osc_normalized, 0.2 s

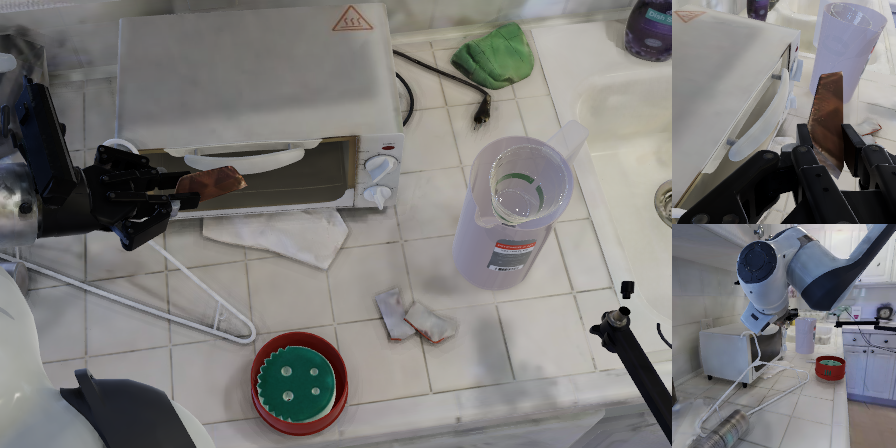R 622 46 242, 22 -89 -40, -95 -28 10, 28. Camera 129 -67 1076, 46 -6 -89, -12 -99 0

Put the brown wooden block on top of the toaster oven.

[0.097, -0.125, 0.066, 0.008, -0.010, 0.006, 0.86]
